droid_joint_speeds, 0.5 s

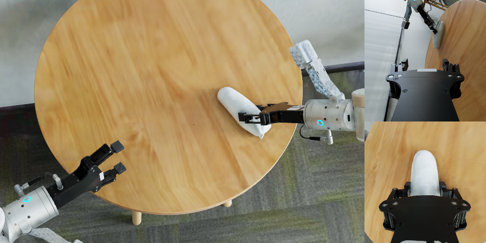R joints 38 17 -18 -48 15 46 51, 558 -140 31, 32 69 -65, 44 -72 -54, 49. L joints -27 58 61 -83 39 -32 20, 448 142 132, 53 -83 -19, -25 6 -97, 68. Camera 178 40 1056, 34 -3 -94, -8 -100 0

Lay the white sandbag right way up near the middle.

[-0.08, 0.02, 0.00, -0.20, -0.02, 0.03, -0.07, 0.69, 0.00, 0.00, 0.00, 0.00, 0.00, 0.00, 0.00, 0.00]
